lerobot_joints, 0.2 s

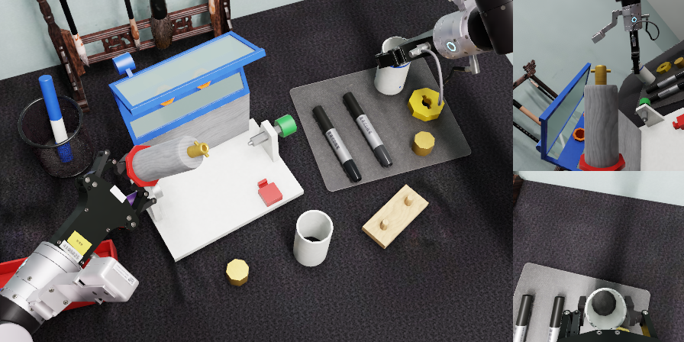R joints 61 42 -63 -59 68 49 1, 644 -324 85, 56 14 -82, 23 -97 0, 47. L joints -67 52 113 -85 -22 -27 27, 528 93 142, 68 -73 -7, -55 -44 -72, 22. Camera 119 59 840, 46 -14 -88, -29 -96 0
{"right_j1.pos": 61.0, "right_j2.pos": 41.6, "right_j3.pos": -62.8, "right_j4.pos": -58.8, "right_j5.pos": 67.7, "right_j6.pos": 49.2, "right_j7.pos": 1.3, "right_grip.pos": 69, "left_j1.pos": -67.3, "left_j2.pos": 52.0, "left_j3.pos": 112.7, "left_j4.pos": -85.2, "left_j5.pos": -21.9, "left_j6.pos": -27.5, "left_j7.pos": 27.1, "left_grip.pos": 32}

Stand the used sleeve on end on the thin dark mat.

{"right_j1.pos": 60.9, "right_j2.pos": 41.5, "right_j3.pos": -62.7, "right_j4.pos": -58.9, "right_j5.pos": 67.8, "right_j6.pos": 49.2, "right_j7.pos": 1.2, "right_grip.pos": 3, "left_j1.pos": -67.3, "left_j2.pos": 52.0, "left_j3.pos": 112.7, "left_j4.pos": -85.2, "left_j5.pos": -21.9, "left_j6.pos": -27.5, "left_j7.pos": 27.1, "left_grip.pos": 0}
